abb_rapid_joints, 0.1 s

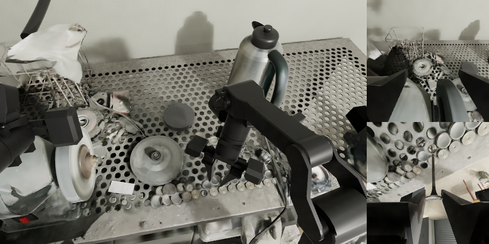R joints 10 108 85 -87 -20 42, 257 -127 104, -37 27 -89, -58 -81 -1, 23. L joints -1 69 78 -42 1 -1, 359 219 314, 83 -3 -56, -3 -100 1, 86. Camera 65 -5 666, 56 -10 -82, -17 -99 1
T_ROB_R: MoveAbsJ [9.7,107.6,85.2,-87.3,-19.6,41.9], vmax, fine, tool0;
T_ROB_R: g_MoveTo 22.6;
T_ROB_L: MoveAbsJ [-1.5,69.3,77.7,-42.4,0.5,-0.6], vmax, fine, tool0;
T_ROB_L: g_MoveTo 86.0;

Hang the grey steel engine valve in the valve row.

T_ROB_R: MoveAbsJ [8.1,108.9,84.8,-85.9,-19.9,40.0], vmax, fine, tool0;
T_ROB_R: g_MoveTo 0.0;
